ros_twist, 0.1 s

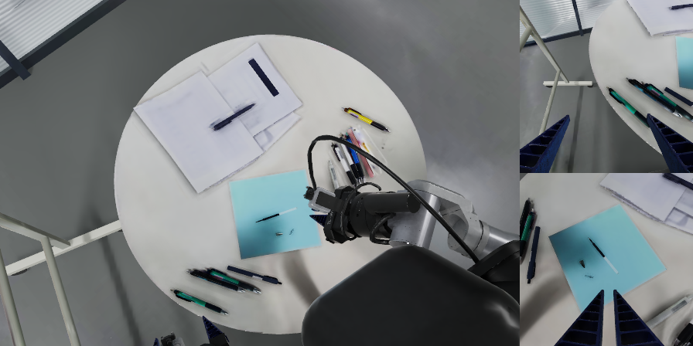R 285 -162 93, 50 38 -78, 62 -79 1, 14. L 234 217 102, 79 -12 -61, -16 -99 -1, 103. Camera 167 65 1108, 25 -17 -95, -56 -83 0

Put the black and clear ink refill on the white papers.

right_twist: {linear: {x: 0.101, y: 0.144, z: -0.061}, angular: {x: -0.39, y: 0.37, z: 1.12}}
right_gripper: {position: 0.013}
left_twist: {linear: {x: 0.000, y: 0.000, z: 0.000}, angular: {x: 0.00, y: 0.00, z: 0.00}}
left_gripper: {position: 0.103}
